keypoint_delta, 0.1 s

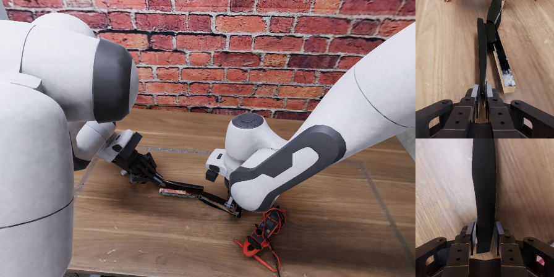R 102 656 420, 1 100 -1, 43 0 90, 21. L -148 660 513, 75 64 -17, -22 0 -97, 7. Camera 701, 2 67 74, 100 -3 0

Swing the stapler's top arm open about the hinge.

R498501503504499522486499484 L498508504502501508499500494
